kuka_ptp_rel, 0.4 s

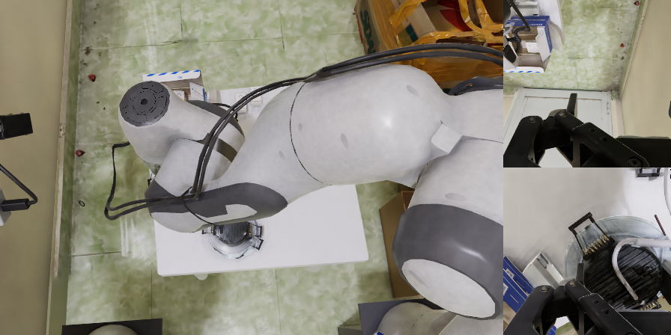R joints 25 22 27 -124 -16 145 3, 345 151 74, -1 3 -100, -86 51 2, 69. L joints 3 -64 8 -161 3 126 5, 345 357 384, 48 0 -88, -1 100 -1, 88. Camera 72 19 952, 31 -2 -95, -7 -100 0

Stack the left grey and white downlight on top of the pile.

R: PTP_REL {A1 0.53, A2 -11.59, A3 2.15, A4 -15.79, A5 10.14, A6 6.15, A7 -5.17}
R: GRIP(28.7)
